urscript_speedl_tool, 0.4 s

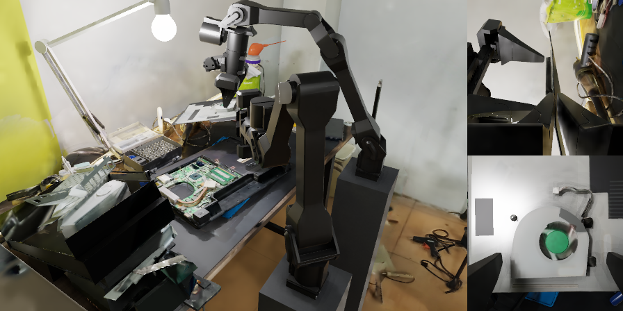R -12 417 1024, -14 99 -1, 20 4 98, 86. L 20 434 947, -27 4 96, 2 100 -4, 1. Camera 594, 0 51 86, 100 0 0

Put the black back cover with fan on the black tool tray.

speedl(in_tool([0.005, -0.006, 0.019, -0.02, -0.01, -0.01]), a=5) # right
rq_move(17) # right
speedl(in_tool([0.000, 0.000, 0.000, 0.00, 0.00, 0.00]), a=5) # left
rq_move(255) # left
